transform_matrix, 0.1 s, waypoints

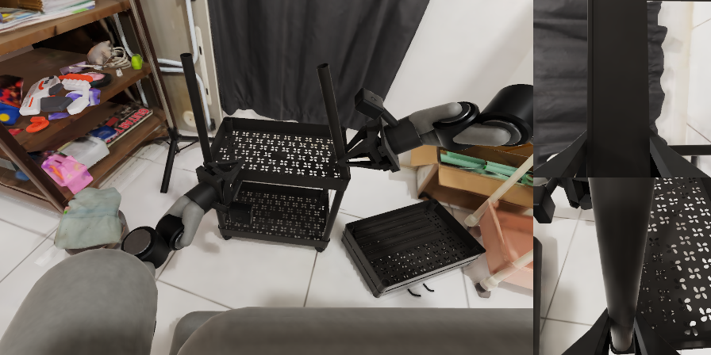R 457 -91 369, 17 75 -64, 98 -21 1, 17. L 492 125 303, 79 -62 -3, -3 1 -100, 37. Base. Camera 65 62 719, 70 0 -72, 0 -100 0
right matrix: 0.123 0.979 0.165 0.457 0.627 -0.206 0.751 -0.091 0.769 0.011 -0.639 0.369; gripper: 0.017
left matrix: -0.615 -0.027 0.788 0.492 -0.788 0.008 -0.615 0.125 0.011 -1.000 -0.026 0.303; gripper: 0.037
base: 0.000 0.000 0.000

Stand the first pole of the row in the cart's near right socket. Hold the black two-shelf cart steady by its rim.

right matrix: 0.136 0.978 0.156 0.457 0.631 -0.207 0.747 -0.091 0.764 -0.003 -0.646 0.363; gripper: 0.000
left matrix: -0.618 -0.027 0.785 0.490 -0.786 0.008 -0.618 0.124 0.010 -1.000 -0.026 0.301; gripper: 0.000
base: 0.000 0.000 -0.001
